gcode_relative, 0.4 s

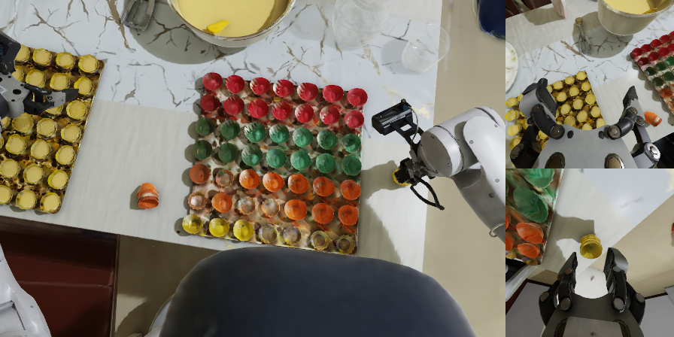R 406 -255 63, 0 0 -100, 59 -81 0, 52. L 459 441 195, 76 -32 -56, -40 -92 -1, 121. Camera 184 29 980, 19 3 -98, 15 -99 0

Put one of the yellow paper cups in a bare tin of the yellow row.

T1 G91 G1 X-0.3 Y1.8 Z-8.6 A0.0 B-0.2 C0.3 S42.6
